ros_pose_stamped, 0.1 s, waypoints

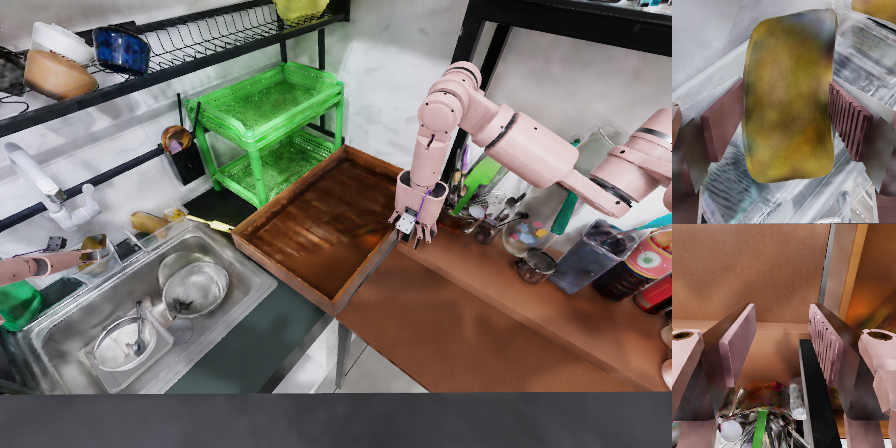R 477 -178 195, 14 -10 -99, 60 80 0, 35. L 525 639 68, 71 11 -70, 9 -99 -6, 50. Base. Camera 61 4 711, 66 -2 -75, -1 -100 2
right_pose: {position: {x: 0.4769, y: -0.1781, z: 0.1948}, orientation: {x: 0.315, y: 0.945, z: -0.028, w: 0.082}}
right_gripper: {position: 0.0354}
left_pose: {position: {x: 0.5251, y: 0.6390, z: 0.0677}, orientation: {x: -0.921, y: -0.031, z: -0.386, w: 0.046}}
left_gripper: {position: 0.0495}
base: {forward: 0.0000, left: 0.0000, turn_left: 0.000}

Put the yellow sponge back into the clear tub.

right_pose: {position: {x: 0.4770, y: -0.1779, z: 0.1949}, orientation: {x: 0.316, y: 0.945, z: -0.030, w: 0.079}}
right_gripper: {position: 0.0358}
left_pose: {position: {x: 0.5251, y: 0.6390, z: 0.0677}, orientation: {x: -0.922, y: -0.032, z: -0.384, w: 0.045}}
left_gripper: {position: 0.0452}
